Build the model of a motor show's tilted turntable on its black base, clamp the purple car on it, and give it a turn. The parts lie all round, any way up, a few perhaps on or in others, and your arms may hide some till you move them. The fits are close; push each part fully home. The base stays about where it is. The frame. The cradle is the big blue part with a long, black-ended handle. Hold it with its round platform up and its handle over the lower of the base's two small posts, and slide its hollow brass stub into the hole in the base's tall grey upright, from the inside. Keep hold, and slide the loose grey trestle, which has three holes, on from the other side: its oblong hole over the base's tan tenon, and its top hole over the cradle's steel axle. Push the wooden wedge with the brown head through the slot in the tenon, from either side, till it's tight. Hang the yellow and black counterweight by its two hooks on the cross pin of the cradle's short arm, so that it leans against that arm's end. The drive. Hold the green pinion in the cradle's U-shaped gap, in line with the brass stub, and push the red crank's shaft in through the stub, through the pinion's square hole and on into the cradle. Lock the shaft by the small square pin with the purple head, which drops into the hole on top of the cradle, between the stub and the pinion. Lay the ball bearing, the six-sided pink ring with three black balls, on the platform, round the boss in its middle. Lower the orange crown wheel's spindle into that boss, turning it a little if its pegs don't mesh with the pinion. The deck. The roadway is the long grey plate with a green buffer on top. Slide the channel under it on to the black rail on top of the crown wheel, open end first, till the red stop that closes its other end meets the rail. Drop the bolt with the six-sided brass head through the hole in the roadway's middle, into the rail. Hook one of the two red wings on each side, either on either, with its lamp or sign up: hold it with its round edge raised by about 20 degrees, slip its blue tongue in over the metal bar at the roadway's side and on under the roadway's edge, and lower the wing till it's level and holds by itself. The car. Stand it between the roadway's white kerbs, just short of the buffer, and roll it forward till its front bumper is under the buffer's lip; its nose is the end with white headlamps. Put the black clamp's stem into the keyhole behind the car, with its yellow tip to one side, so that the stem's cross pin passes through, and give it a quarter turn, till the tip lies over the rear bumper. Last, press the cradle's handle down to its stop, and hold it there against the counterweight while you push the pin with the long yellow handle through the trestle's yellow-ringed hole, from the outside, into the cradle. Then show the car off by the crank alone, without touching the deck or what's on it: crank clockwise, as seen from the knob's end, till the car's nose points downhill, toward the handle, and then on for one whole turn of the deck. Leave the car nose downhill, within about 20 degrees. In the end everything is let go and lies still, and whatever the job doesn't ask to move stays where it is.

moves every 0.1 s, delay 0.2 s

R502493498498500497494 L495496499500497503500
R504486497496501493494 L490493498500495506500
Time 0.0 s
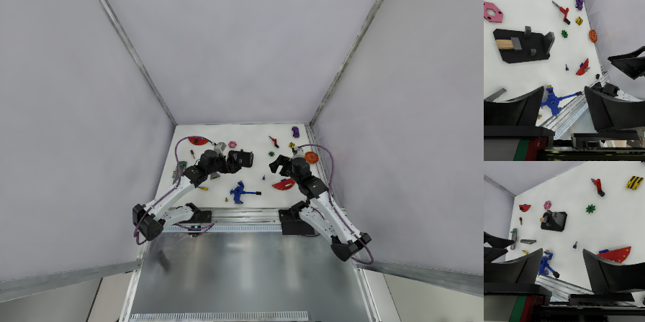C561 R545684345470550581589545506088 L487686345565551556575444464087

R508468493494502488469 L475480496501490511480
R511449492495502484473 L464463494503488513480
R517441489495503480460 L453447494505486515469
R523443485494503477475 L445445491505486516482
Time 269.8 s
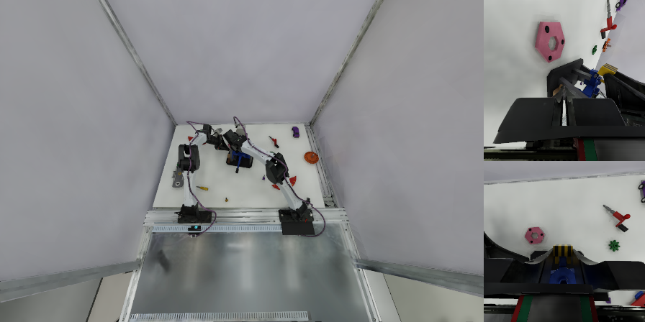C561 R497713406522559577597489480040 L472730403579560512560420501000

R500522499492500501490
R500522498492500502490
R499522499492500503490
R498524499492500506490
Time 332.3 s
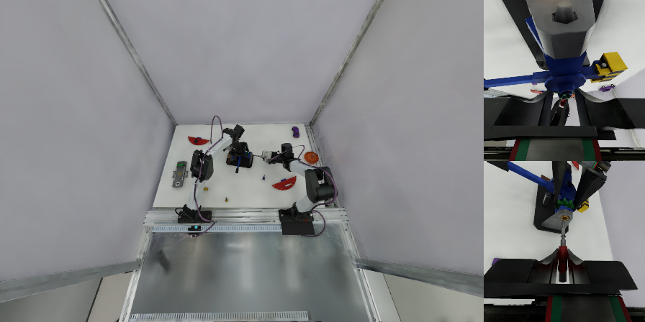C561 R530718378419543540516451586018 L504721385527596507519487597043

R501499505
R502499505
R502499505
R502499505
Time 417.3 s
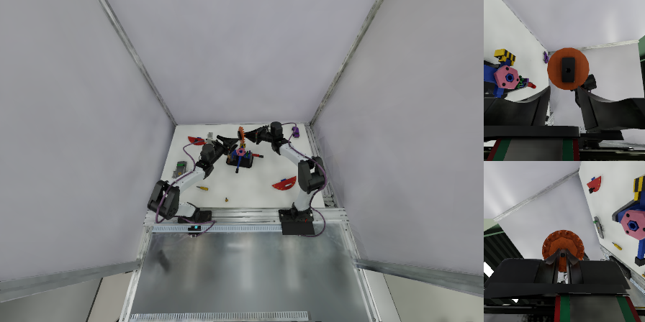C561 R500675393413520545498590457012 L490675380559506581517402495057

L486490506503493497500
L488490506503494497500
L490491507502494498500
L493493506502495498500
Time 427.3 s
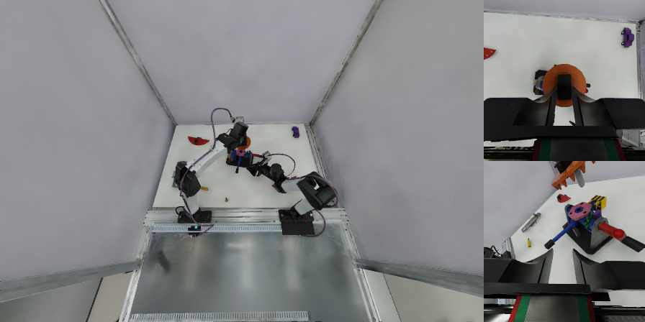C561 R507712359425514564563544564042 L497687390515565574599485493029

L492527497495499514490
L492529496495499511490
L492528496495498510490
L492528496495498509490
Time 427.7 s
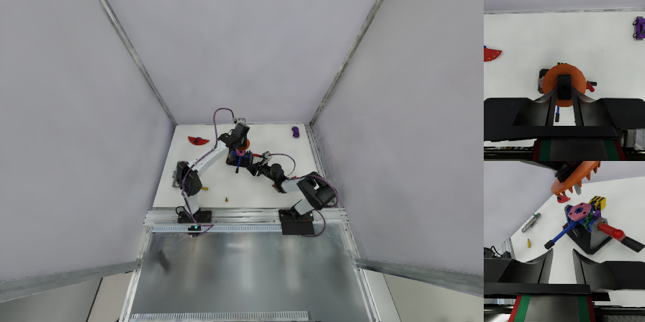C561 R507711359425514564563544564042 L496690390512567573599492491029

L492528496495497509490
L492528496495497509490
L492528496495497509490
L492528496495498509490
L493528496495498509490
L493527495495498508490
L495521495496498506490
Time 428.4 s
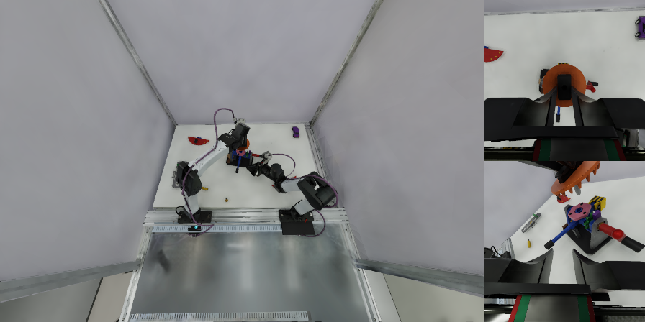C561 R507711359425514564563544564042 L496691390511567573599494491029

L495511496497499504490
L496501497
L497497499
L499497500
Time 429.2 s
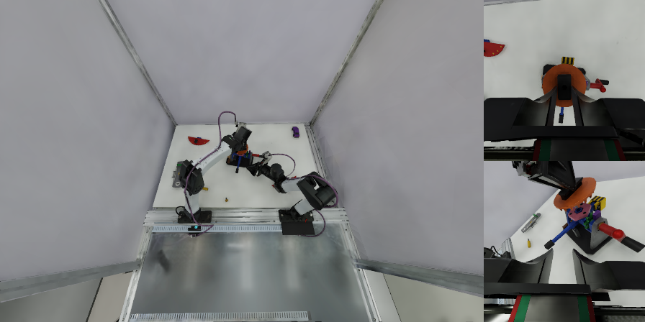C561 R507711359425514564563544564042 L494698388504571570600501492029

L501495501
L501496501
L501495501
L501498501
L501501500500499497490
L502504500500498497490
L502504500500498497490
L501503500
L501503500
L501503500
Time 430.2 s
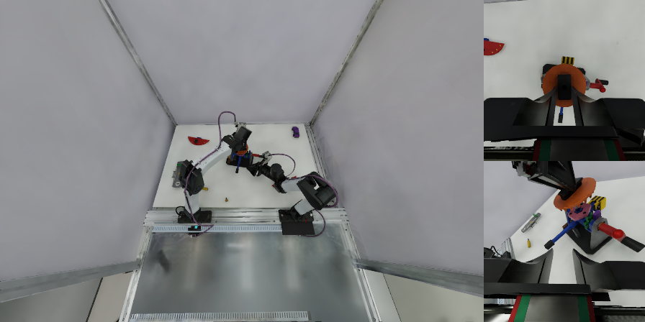C561 R507712359425514564563544564042 L494698388504571570600500493029

L501503500
L501503500
L501504500
L501503500
hold
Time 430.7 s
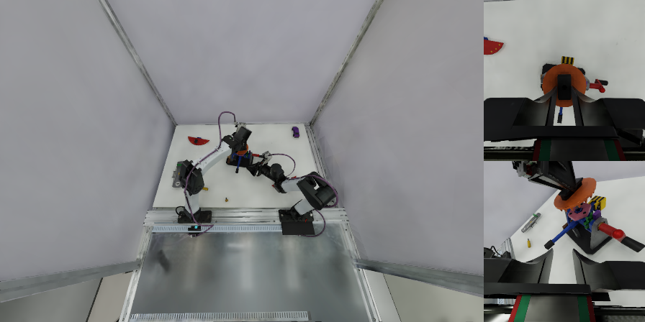C561 R507712359425514564563544564042 L494698388504571570600500494029

hold
L501498500
hold
hold
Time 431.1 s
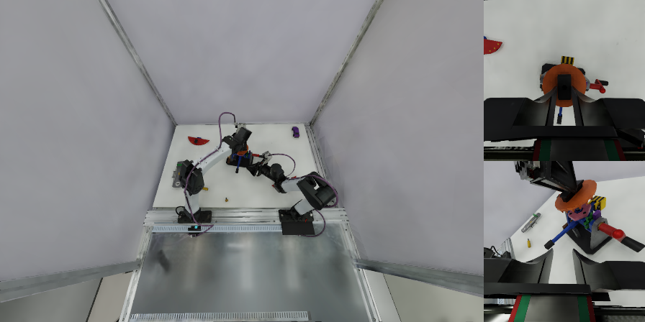C561 R507712359425514564563544564042 L494699388504571570600499495029

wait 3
L500500499
L500502499
L500503499
L501502500
L501501500
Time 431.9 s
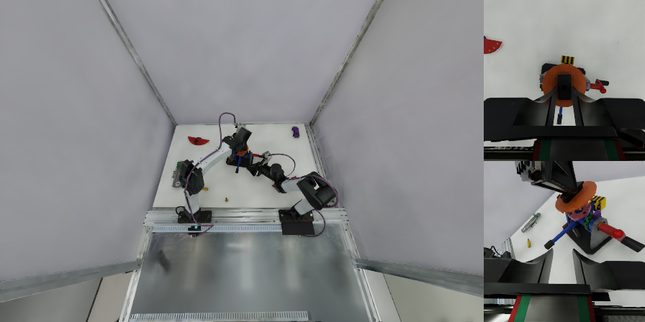C561 R507712359425514564563544564042 L494700388504572570600499495029

L500501500
hold
hold
hold
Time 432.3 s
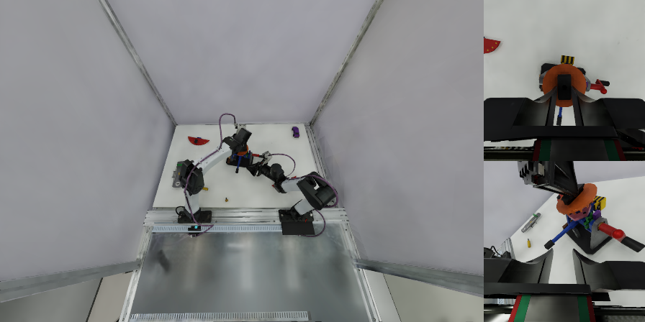C561 R507712359425514564563544564042 L494701388504571570600499495029

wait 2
L500503500
L500507500
L500510501
L500512501
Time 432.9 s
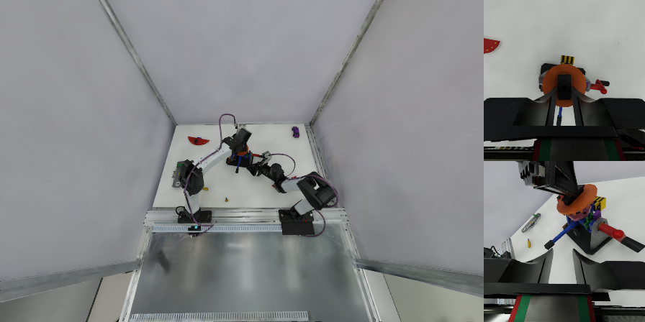C561 R507711359425514564563544564042 L494701388505571570600499495029

L500509501
L500509500
L500509500
L500509500
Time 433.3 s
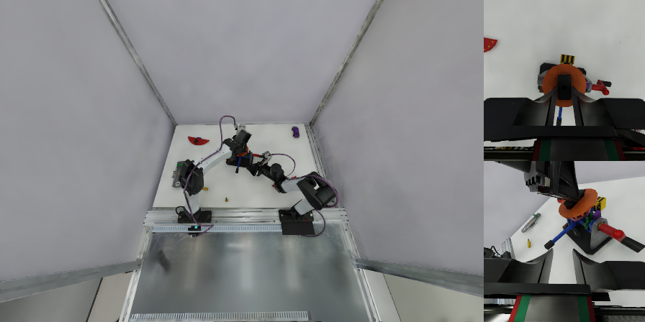C561 R507711359425514564563544564042 L494704388505571570600498495029

L500509500
L500510500
L500509500
L500507500
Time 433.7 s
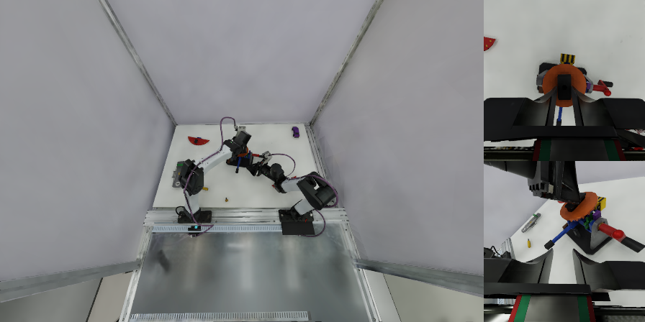C561 R507711359425514564563544564042 L494706388505571570600498495029

L500505500
L501504500
L501503500
L500503500
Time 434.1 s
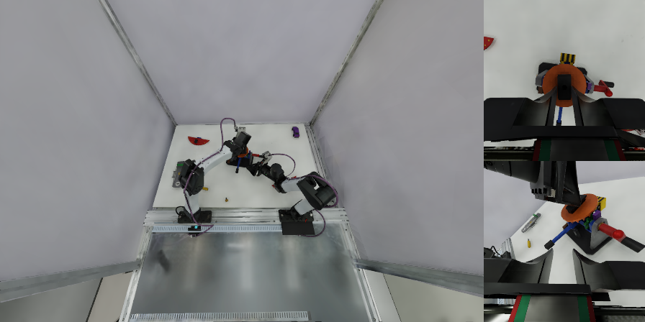C561 R507711359425514564563544564042 L494707388505571571600498495029

L500503500
L500503500
L501503500
L501503500
L500503500
L500503500
L500503500
L501503500
L500502499499505501490
L499501499500510501490
L500502499500508501490
L501501498500503500490
L501501498500495500490
L501501498499490500490
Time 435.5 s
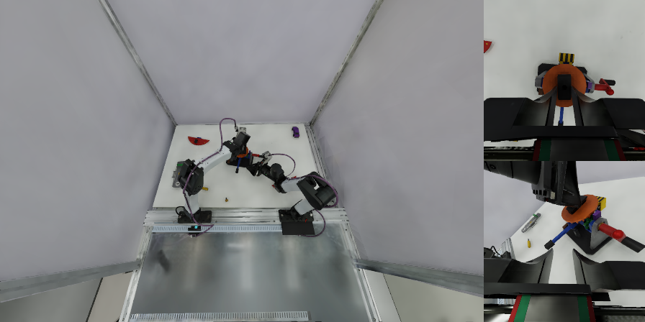C561 R507711359425514564563544564042 L494708388508571570599499490029

L499501500500487500490
L499501501499486501490
L499502502500492502490
L499502502500498502490
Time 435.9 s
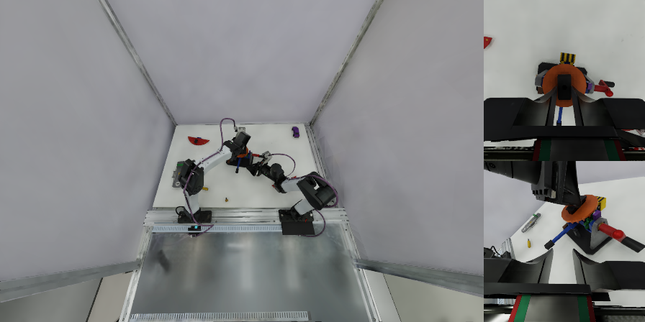C561 R507711359425514564563544564042 L494708388505571570600497495029

L498501501500505502490
L498502501500510502490
L499502500500507501490
L501502499500502500490
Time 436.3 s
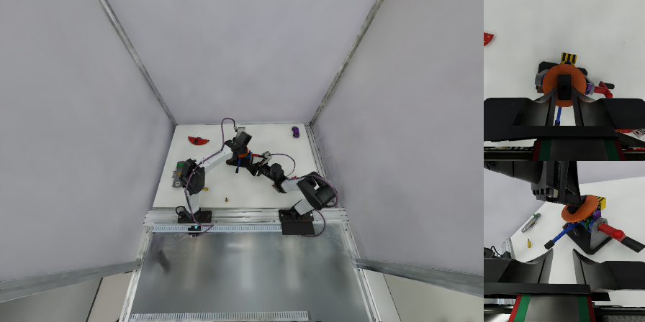C561 R507711359425514564563544564042 L494708388503571570600498497029

L501502499
L500502499
hold
L499502500
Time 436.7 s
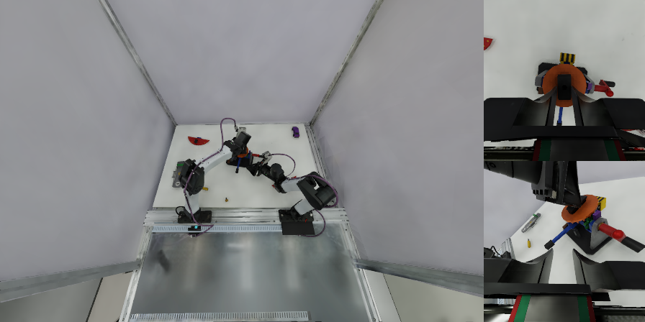C561 R507711359425514564563544564042 L494708388506571570600498493029

hold
hold
L499502500
L499502500
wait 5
L499500500500500501531
L499499500500500500531
L499495496500500500529
L499491492
L497484487
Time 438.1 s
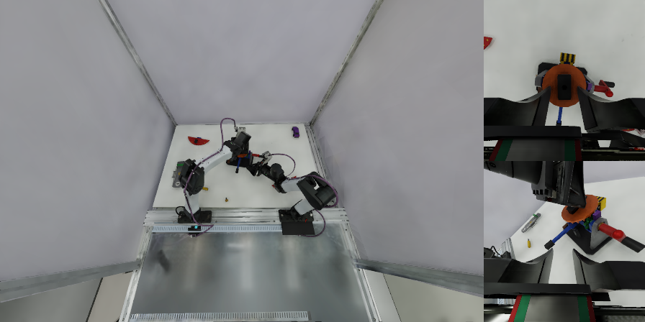C561 R507711359425514564563544564042 L494708388506571570600498494057

L496478483
L483472479499501501500
L471466477499500500500
L471470481
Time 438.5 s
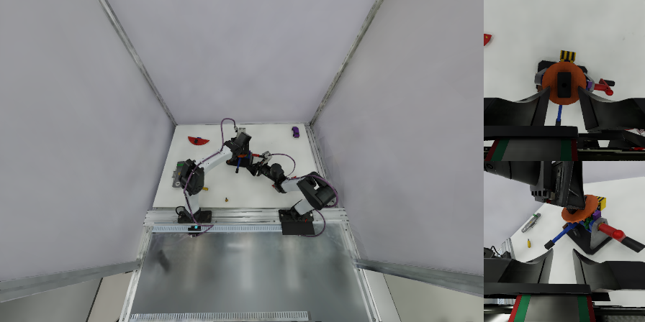C561 R507711359425514564563544564042 L494707386505572569600498495058

L466478481499500499506
L461488482498500499506
L454497479496501499505
L468494484497502499500
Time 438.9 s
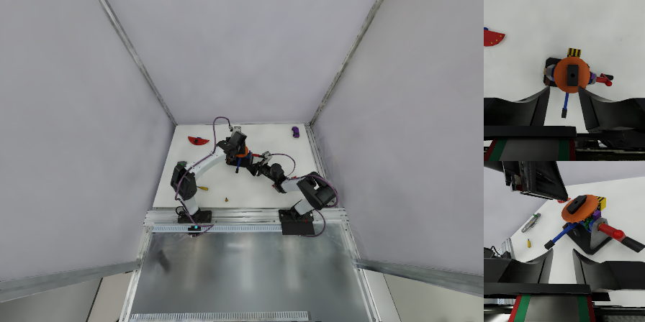C561 R507711359425514564563544564042 L487700381504571570600497497061

L470490486499504498505
L471492485500505498505
L463498480499505498500
L472494486500505498500
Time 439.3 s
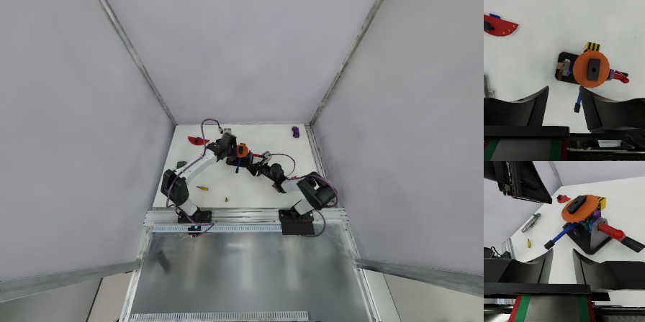C561 R507711359425514564563544564042 L474700377502573568600496501066

L473491490503505497505
L474493490503506497505
L466500485502506497500
L474497489502505498500
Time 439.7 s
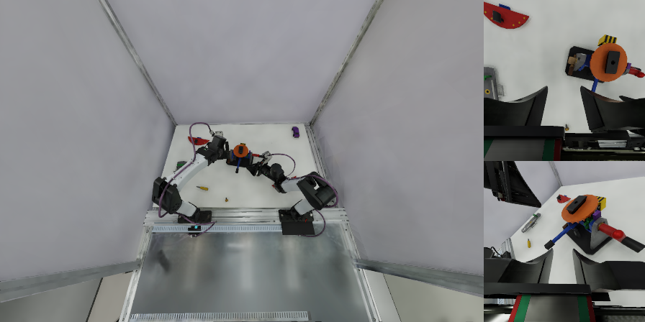C561 R507711359425514564563544564042 L463701373502574567600495502071

L475495491504506497500
L476497491505507497500
L468502487505507498500
L475498492504506499500
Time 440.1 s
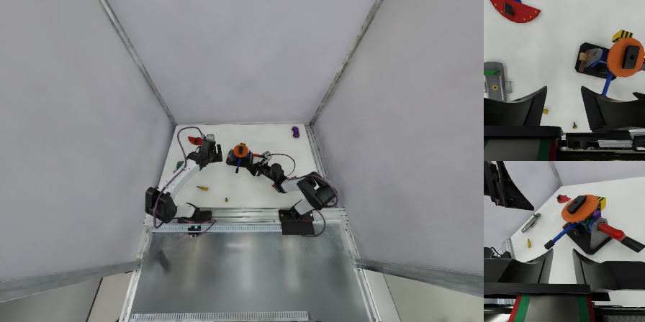C561 R507711359425514564563544564042 L452702369503574567600493504072

L478496494506507499508
L477498494506508499508
L468504489506508499505
L475500493506507499500
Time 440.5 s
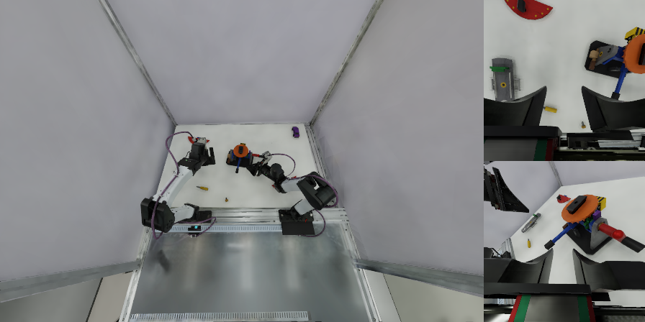C561 R507711359425514564563544564042 L441704365503573569600491505077

L478498495507508500500
L479500496508510500500
L476504494507509500500
L469504493508508501506
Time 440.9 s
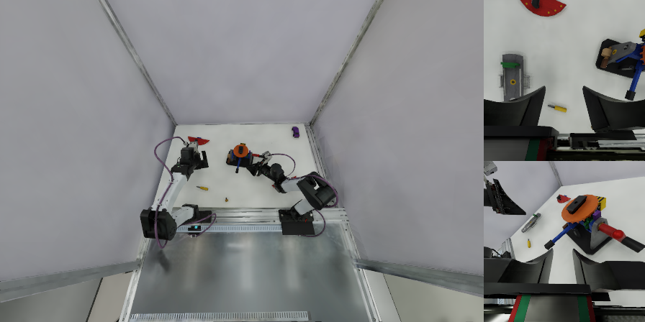C561 R507711359425514564563544564042 L430707362502571571599491506080

L472503496510510501506
L481500499509510501505
L482501500509510502500
L482500502510511503500
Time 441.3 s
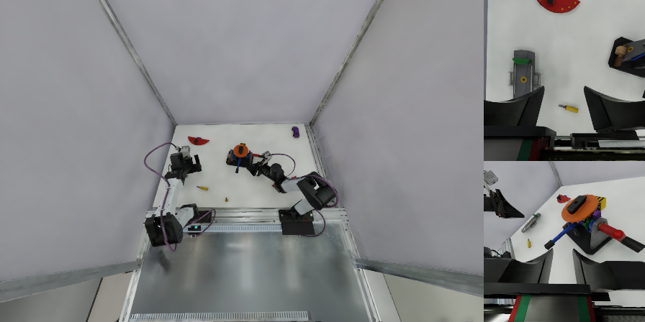C561 R507711359425514564563544564042 L417711358500569573599490509085

L478503501511511503500
L473504500511509504500
L479502503511510505500
L484501505511511505500
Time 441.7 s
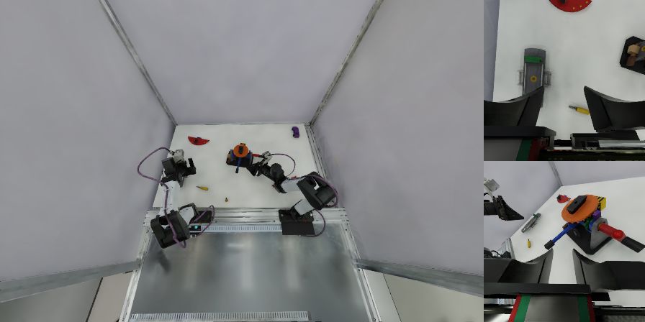C561 R507711359425514564563544564042 L408714356500566575599490509085

L488502506509511504500
L489502506508510504500
L490502507508509504500
L491502507508509504500
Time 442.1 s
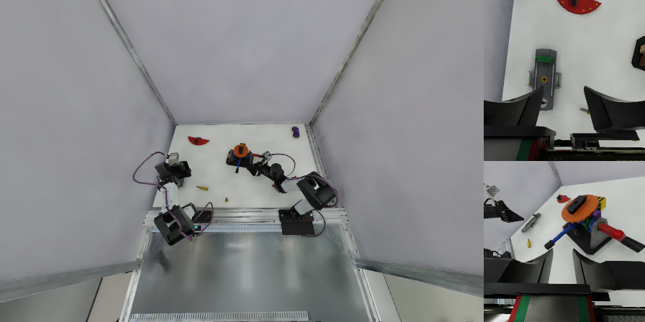C561 R507711359425514564563544564042 L400717355498562579599492508085

L492502507508508504500
L493502507508508504500
L493501507508508504500
L493501507507508503500
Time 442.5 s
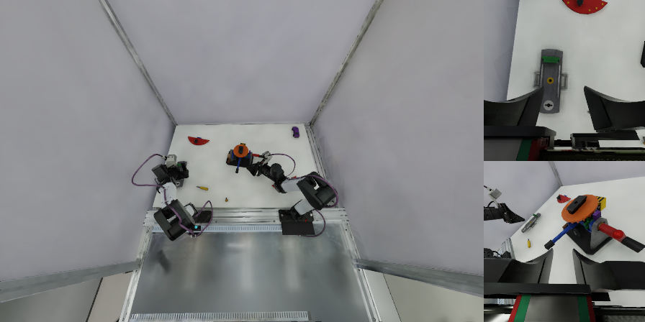C561 R507711359425514564563544564042 L395720355498559580600494507085

L493501508507508503500
L494502508507508503500
L495502508507508504500
L495503508506507504500
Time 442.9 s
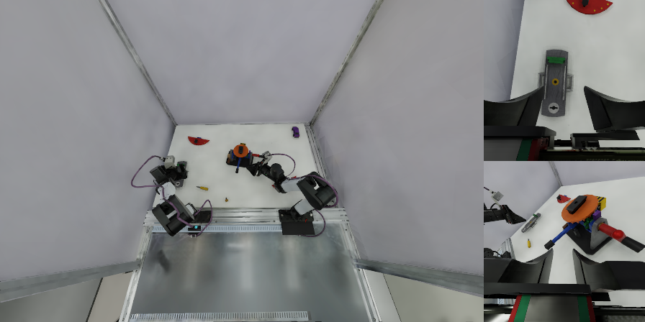C561 R507711359425514564563544564042 L392723355497557582600495507085

L495502509506507504500
L495503510506507504500
L496504510506507504500
L496504510506507504500
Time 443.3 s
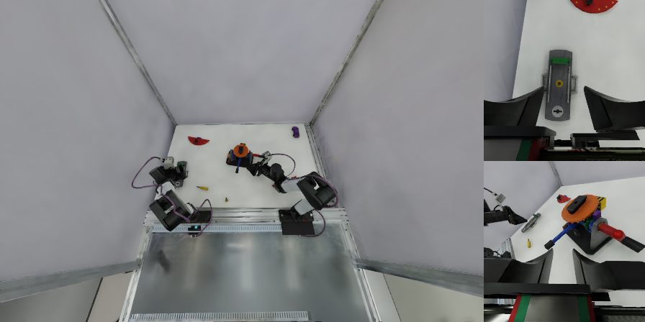C561 R507711359425514564563544564042 L389725356497556583600496507085

L497504511507506503500
L497503512507506503500
L499503512506506503500
L500502512506506503500
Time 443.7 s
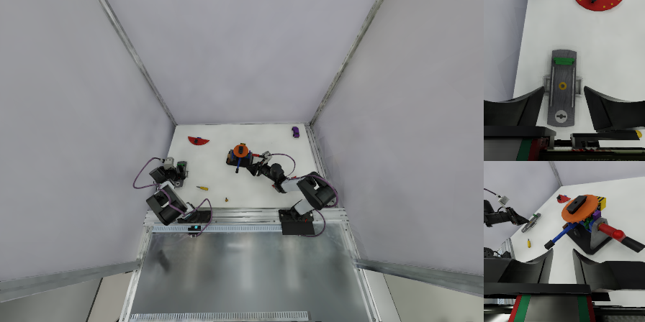C561 R507711359425514564563544564042 L386729358496555583600497506085

L501500511506506503500
L503501511505506502500
L503501510505506502500
L504501510504506501500
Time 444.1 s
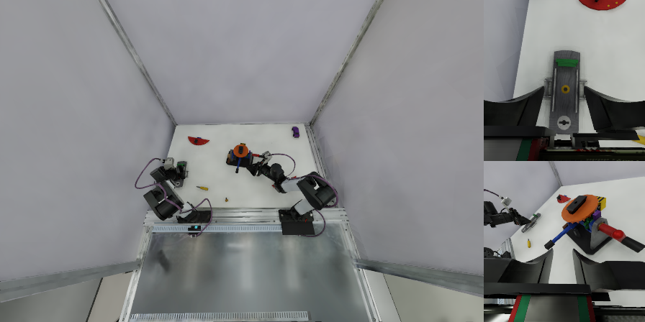C561 R507711359425514564563544564042 L385732360495554584600499506085

L505499509504506501500
L506497508504506501500
L506496507504506501500
L507495506504506501500
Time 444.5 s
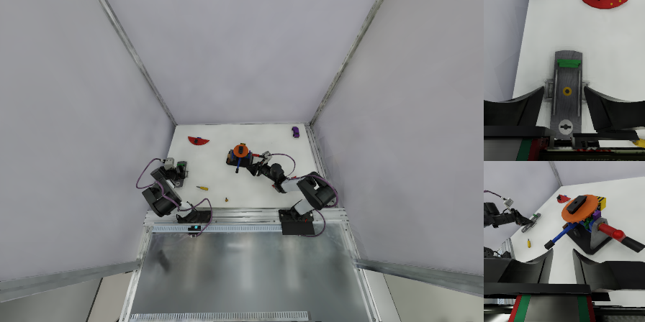C561 R507711359425514564563544564042 L384734360495553584600499506085

L507496506503506501500
L508497505503506500500
L508497504502505500500
L506498503502504500500
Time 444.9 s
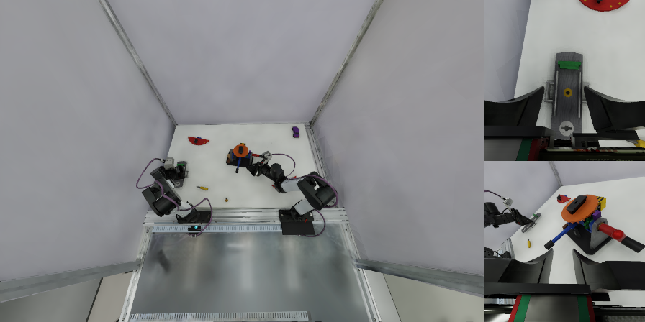C561 R507711359425514564563544564042 L384733361495552585600500506085

L504499502501503501500
hold
hold
hold
